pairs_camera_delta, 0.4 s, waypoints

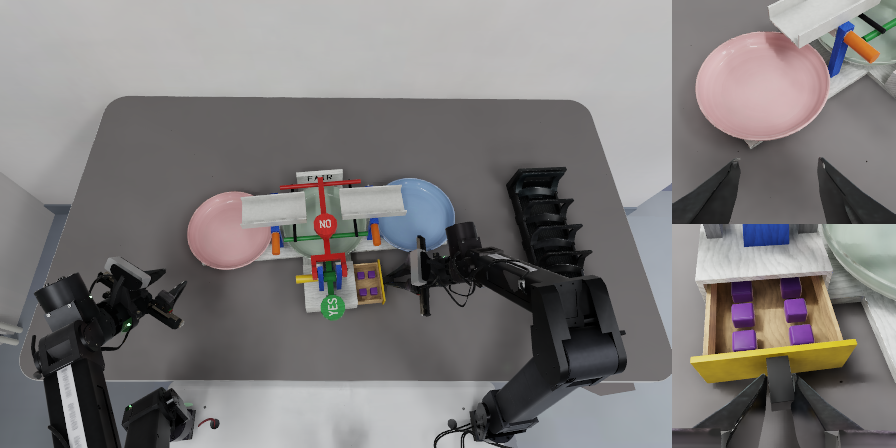R 124 125 902, -79 23 56, 3 -91 42, 15. L -304 103 748, 36 -33 87, 87 45 -19, 44. Camera 896, 1 -43 -90

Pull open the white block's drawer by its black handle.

R: position x=+38 y=-2 z=+3 rotation rx=-0.6 ry=+1.1 rz=-0.1 grip=-7 | L: position x=+1 y=+0 z=+0 rotation rx=+0.3 ry=+0.0 rz=+0.3 grip=+1
